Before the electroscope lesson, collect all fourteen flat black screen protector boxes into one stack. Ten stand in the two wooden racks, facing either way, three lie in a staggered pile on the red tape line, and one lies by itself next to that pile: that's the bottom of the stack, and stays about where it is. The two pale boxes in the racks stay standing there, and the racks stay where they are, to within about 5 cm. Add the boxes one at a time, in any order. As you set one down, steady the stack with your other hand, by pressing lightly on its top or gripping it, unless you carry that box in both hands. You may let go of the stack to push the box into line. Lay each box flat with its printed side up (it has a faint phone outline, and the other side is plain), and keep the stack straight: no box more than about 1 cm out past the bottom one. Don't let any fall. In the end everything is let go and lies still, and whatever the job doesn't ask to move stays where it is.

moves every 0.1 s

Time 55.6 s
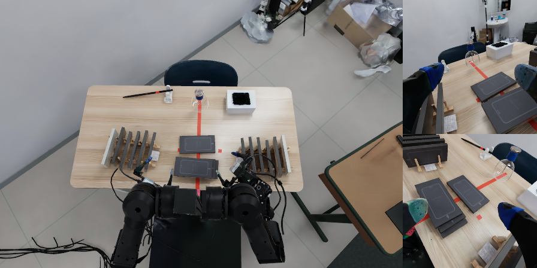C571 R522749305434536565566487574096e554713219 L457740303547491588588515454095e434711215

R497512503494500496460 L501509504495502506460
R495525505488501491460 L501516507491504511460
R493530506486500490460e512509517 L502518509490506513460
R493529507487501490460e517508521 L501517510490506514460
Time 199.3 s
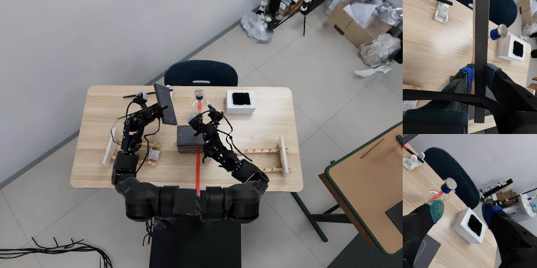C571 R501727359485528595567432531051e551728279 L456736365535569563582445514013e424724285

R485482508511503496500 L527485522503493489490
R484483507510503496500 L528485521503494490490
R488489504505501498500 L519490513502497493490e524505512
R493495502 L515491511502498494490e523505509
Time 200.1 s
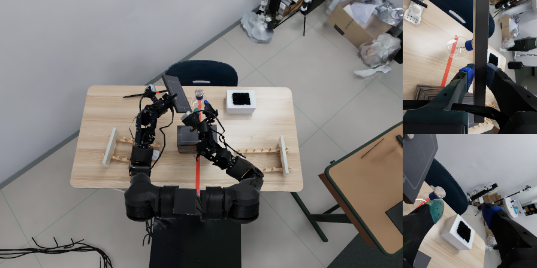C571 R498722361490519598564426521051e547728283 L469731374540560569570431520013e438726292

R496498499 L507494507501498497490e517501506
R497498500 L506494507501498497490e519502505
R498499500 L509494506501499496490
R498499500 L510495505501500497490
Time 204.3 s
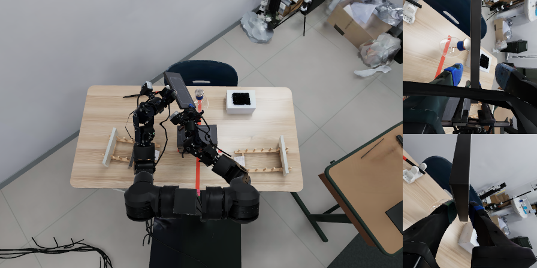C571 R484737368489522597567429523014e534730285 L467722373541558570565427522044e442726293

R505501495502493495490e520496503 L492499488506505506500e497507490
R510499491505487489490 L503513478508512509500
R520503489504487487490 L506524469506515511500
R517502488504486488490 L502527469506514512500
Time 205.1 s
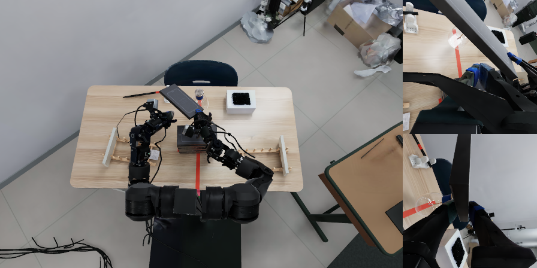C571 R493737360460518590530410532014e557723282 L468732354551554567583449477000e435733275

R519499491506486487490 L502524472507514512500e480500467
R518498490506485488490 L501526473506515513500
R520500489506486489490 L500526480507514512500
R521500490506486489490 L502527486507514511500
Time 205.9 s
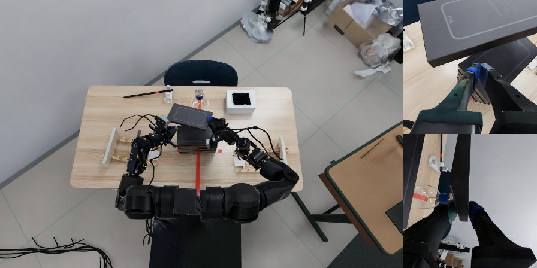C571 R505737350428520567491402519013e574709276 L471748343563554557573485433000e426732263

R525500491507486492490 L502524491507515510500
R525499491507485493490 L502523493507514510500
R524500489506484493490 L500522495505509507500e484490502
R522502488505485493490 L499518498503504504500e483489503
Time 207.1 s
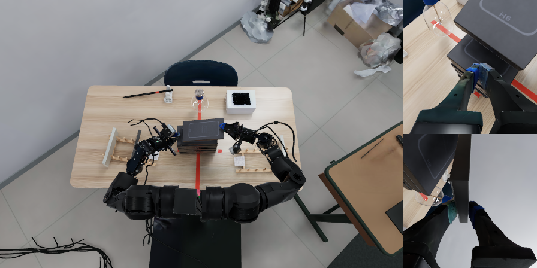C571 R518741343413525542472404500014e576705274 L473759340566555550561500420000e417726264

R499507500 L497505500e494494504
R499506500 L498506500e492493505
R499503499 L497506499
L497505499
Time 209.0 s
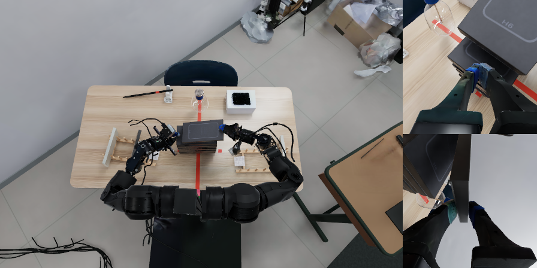C571 R517745342411524539474404499014e575706275 L473760340566556551561500421000e416724265

R500512502500496499490
R502509503
R502507501 Le495495504
R501505500 Le494494504
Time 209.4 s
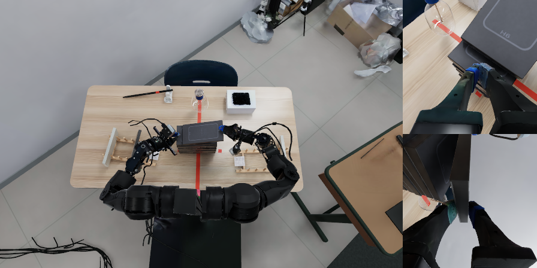C571 R517748343411524538473404498014e573709277 L472760340566556551561500421000e415724266

R502508500499500499517
R503513500499500499517
R503517500499500499530
R502519499499500499519e491514500
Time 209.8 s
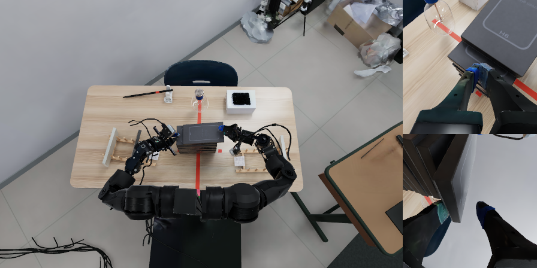C571 R518752343410524537473404498040e571711278 L472760340566556551561501421000e414723266

R501522499499500499513e488516500
R501524501500501500505
R515515503 Le496495504
R529506503 Le496495505
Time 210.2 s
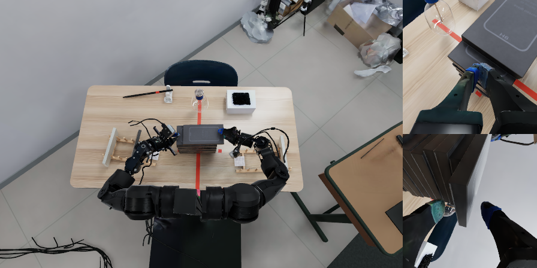C571 R520760342410524535474403499049e567716279 L472761340566556551561501421000e413722266

R534499505 L501486502
R530497505 L502472503501500498500
R519488503497504500500e508497491 L492469500502498499500
R510479502492507502500e516492483 L484470498504495500500
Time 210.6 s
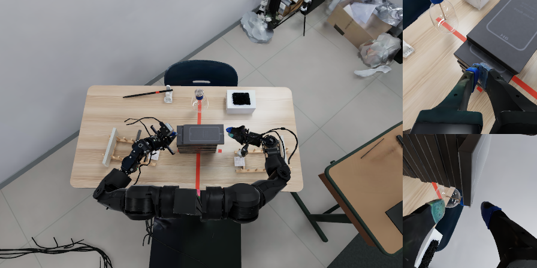C571 R527757343411524538475403503049e568715278 L469755339561559552564502423000e410719266

R504478501488509504500 L480486491504490504500
R504485500485510503500 L483496487504487507500
R502488500484511503460 L487502482504487507540
R502489500485511503460 L489501483504487506540
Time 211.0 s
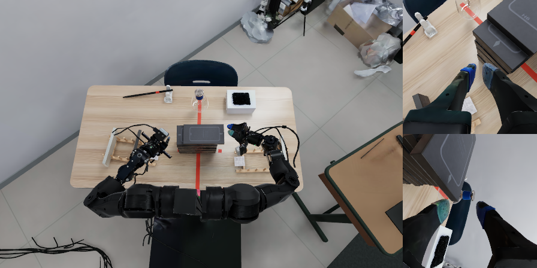C571 R527751344415526546484405526027e574711272 L459755335540563566577515438020e406713259

R502490500485511503465 L489502483504487506533
R503491500485511503484 L489502483504488506513
R503493500485511503500 L489502483503487506500
R503495499484511503500 L490503484503487506500
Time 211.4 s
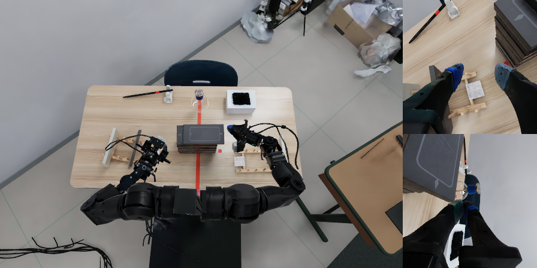C571 R527747344421531553497412547000e577708269 L450757330515563576585530457043e405712253

R503497499484510503500 L492503484504487506500
R504498499485510503500 L492503485504487505500
R504500500484511503500 L490504486502487504500e515515480
R503501499484510503500 L487505488501487504500e518516478
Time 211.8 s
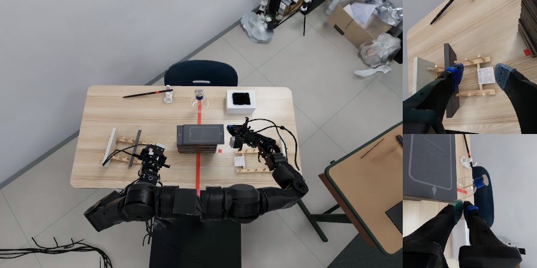C571 R526747345427537557512425565000e578706267 L442760323492561578587543475043e408714248

R503500499485510503500 L483506491498488500500
R504501499485510503500 L481508495495490497500
R504501499485510503500e501501495 L474506502492492495500e501498493
R504500499487509502500e500501496 L474504505491495493500e499496495
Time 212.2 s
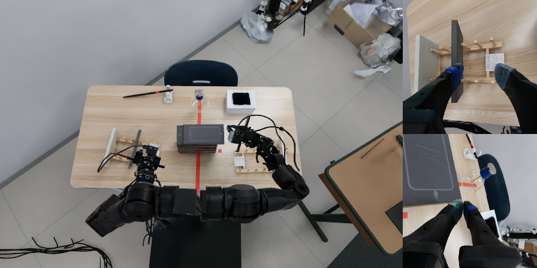C571 R527747345433545559528441576000e578706266 L432764321483570570590540482043e409714244

R502499499491506502500 L480501506494496493500
R500500499493504501500 L486501506495499494500
R502500500493504501500 L488499508496499495500
R501499499494503501500 L489497509498499496500
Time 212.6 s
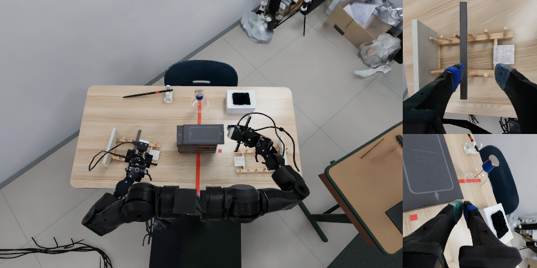C571 R527747345436549559535451580000e578706265 L425766321484578560592533482043e408712244

R501498500496502500500 L494497509499500495500
R501498500497501500500 L495495510500500496500
R501499500498501500500 L496494510501499496500
R501499501498501500500 L497495510501500496500
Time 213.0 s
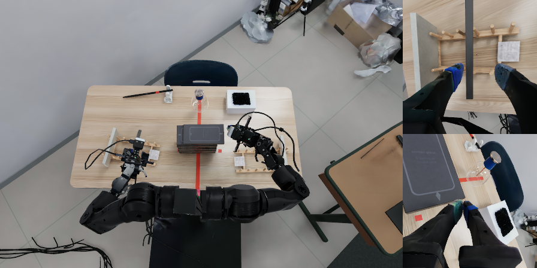C571 R527748345437551558538455581000e578706265 L421767321485581556594530481043e407711245

R501498501498501500500e502494503 L499495509501500496500
R500498501493505502500e502494504 L501494508502500497500
R501500500487509503500 L504493509504501497500
R503499500485510503500 L506494508504501497500
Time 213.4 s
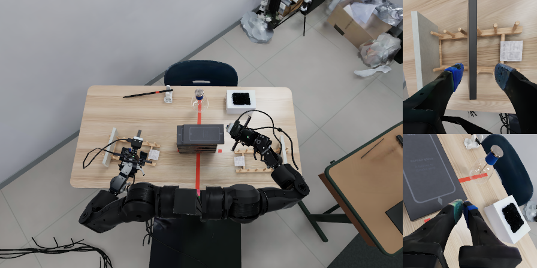C571 R526748345439555557549469582000e578705267 L420767322485582555594529481043e406710246

R502498501486510503500 L506495507503501497500
R501497502486510504500 L506495507503501497500
R501497503487510504500 L506495507503500497500
R500497503487510505500 L505496505503500498500
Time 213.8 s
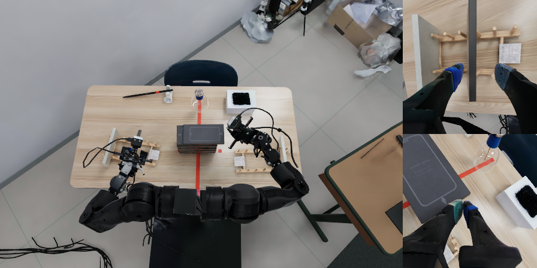C571 R527749344444564553562491578000e578705268 L420766323486581556594529481043e406711246

R501497503486510505500 L503498503
R501496503493506502500 L502499501
R501496504
R501498502
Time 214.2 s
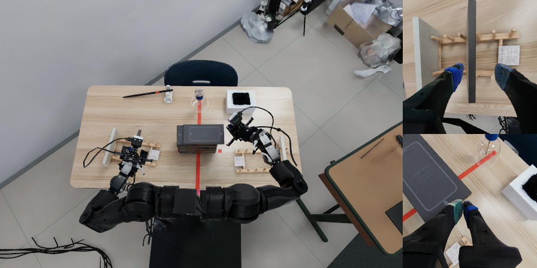C571 R527748345445567550568500573000e577706269 L421766324487581557594528482043e406711246

R502499502
R501498502
R501498501
R500498501
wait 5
R506510490 L494508501495499499500
R511519480499500500500 L488516502489497497500
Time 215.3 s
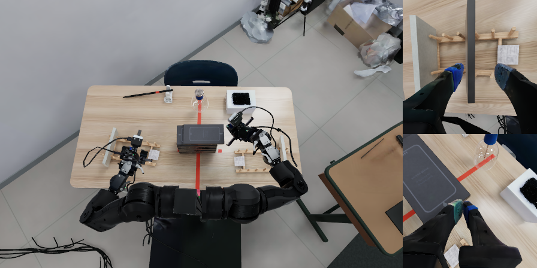C571 R527749344445565552568499573000e577706269 L420768323488584553595525481043e406711247

R514522478497500498500 L486514504491496498500
R509524486497500498500 L488513507495497500500
R503527493 L491519504495499500500
R493521496 L492524502497499500500
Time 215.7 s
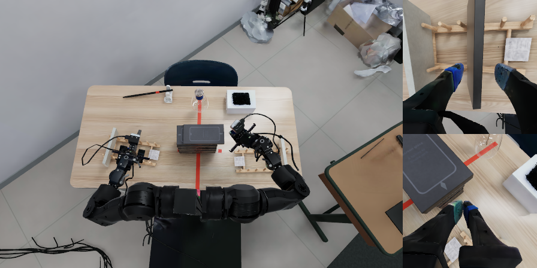C571 R530757341446567552568498573000e578706266 L415775324487588545596523483043e407714251

R479509498499500501500 L492523503
R476501501 L494515502500500500460
R477501500 L495506501499500499460
R482501500 L494500502500500500470
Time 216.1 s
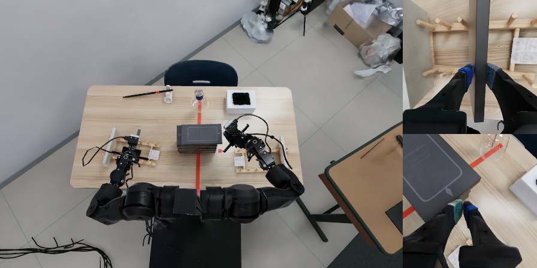C571 R523758341446566552568498573000e576710268 L413780325487589545596522483014e408716252

R483501500 L493501501500500500486
R489501499 L499487499500500500486
R492501498 L504472497499500500487
R495502498 L507464498
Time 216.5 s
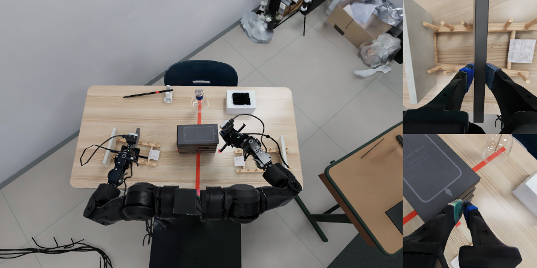C571 R520758342446566552568499573000e574711269 L414773325488589544597521484013e407714252

R498490500 L507458499
R502479501501500500500 L509453499500501501490
R497475505507502497540 L512456507502501498490
R497480509510505493540 L513464513503500496490
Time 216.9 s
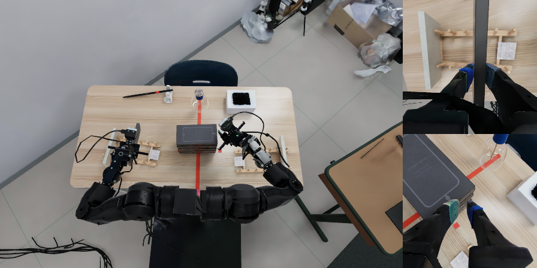C571 R518751343449565556570493571020e575710269 L419758325491589544597517485013e404708253

R492485505508502495540 L510473514503499496490
R489485507510503495523 L512475522506497493490
R485483510512504493509e490513505 L516479527505496490490
R484486506509502496500e490513505 L515483525505497491490
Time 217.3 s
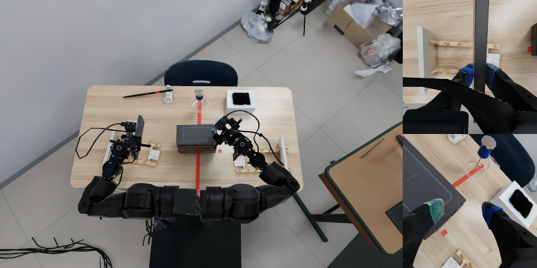C571 R515745347458560568571476566052e573713271 L425750332499588547599508489013e404710258

R485486506509502497500 L515484527506496490490
R489486509511505494500 L518484529506495487490
R485486506509503496500 L518486527505496488490
R484486505509502496500 L519485529506496488490e506506522
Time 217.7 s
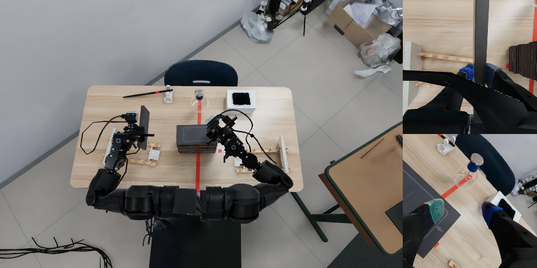C571 R511739351467552578573461557052e569716274 L431745341509585552600492495013e408715266

R486484509511504494500 L520484530505495487490e508505524
R485486507509503495500 L517485527505496489490
R485487507509502495500 L519484528506496488490
R486486509511504494500 L522485529505496486490
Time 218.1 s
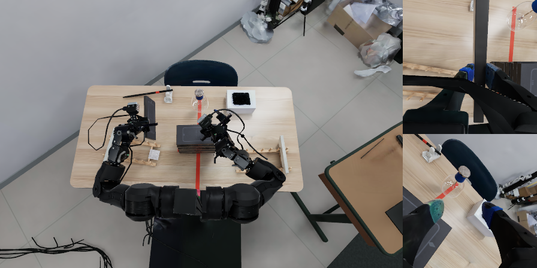C571 R507732355475542587571447546052e563719279 L438740351519580558597476501013e411718273

R487489507509503495500 L520487525504497488490
R487489507509503495500 L522486525504496488490
R488487510511505494500 L525486526504494486490
R486488507509503495500 L524488522504496488490
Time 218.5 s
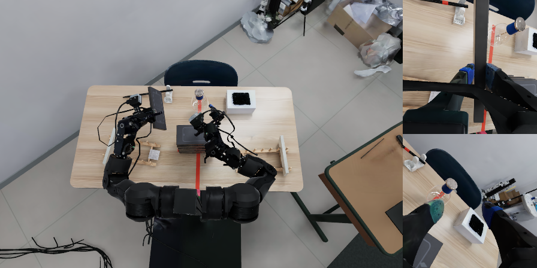C571 R502726358483529594569435533052e557721284 L447736360528573562591460506013e418721281

R487489507509503495500 L526489521503495488490
R487486510511504493500 L528490522501493487490
R487489508509503495500 L526491518502496489490
R493496503503501498500 L527490518502496489490
